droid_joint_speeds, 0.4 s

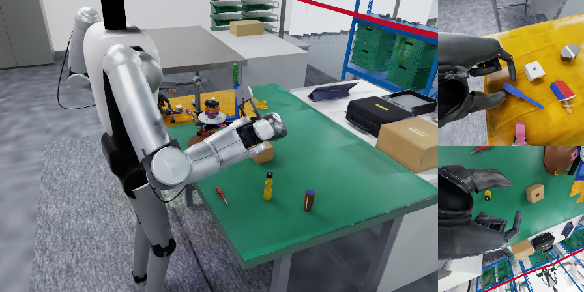R joints -8 -43 2 -99 -1 31 1, 399 -320 245, 13 71 -70, 98 -1 17, 50, tips 80 126 74, 41 142 147, 26 99 68, 2 107 72, -20 113 68. L joints 13 28 -9 -90 -7 16 26, 316 393 19, 40 -43 -81, -74 -67 -1, 26, tips 49 -125 87, 6 -130 147, -8 -97 68, -29 -99 69, -49 -97 67. Camera -161 -1176 768, 38 77 -51, 90 -44 0

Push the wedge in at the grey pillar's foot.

[0.00, 0.00, 0.00, 0.00, 0.00, 0.00, 0.00, 0.49, 0.000, 0.000, 0.000, 0.000, 0.000, 0.000, 0.000, 0.000, 0.000, 0.000, 0.000, 0.000, 0.000, 0.000, 0.000, -0.01, 0.00, 0.00, 0.00, -0.02, -0.01, 0.02, 1.00, -0.011, -0.005, -0.025, 0.003, 0.021, -0.012, 0.000, 0.000, 0.000, 0.000, 0.000, 0.000, 0.000, 0.000, 0.000]
